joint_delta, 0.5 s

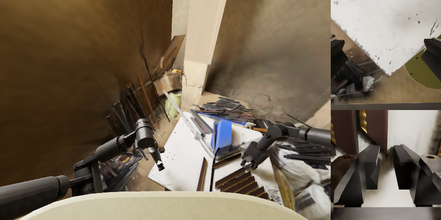R joints -7 42 -28 -67 99 59 -95, 467 -544 107, -1 0 -100, 92 39 -1, 16. L joints -125 -107 154 -87 -26 105 -7, 450 31 194, 6 -16 -98, -92 -39 0, 78. Torso joints 185. Base. Camera 113 -1 840, 80 -1 -60, -1 -100 1

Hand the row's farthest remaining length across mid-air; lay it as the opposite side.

R496533510519499508469513 B500500500
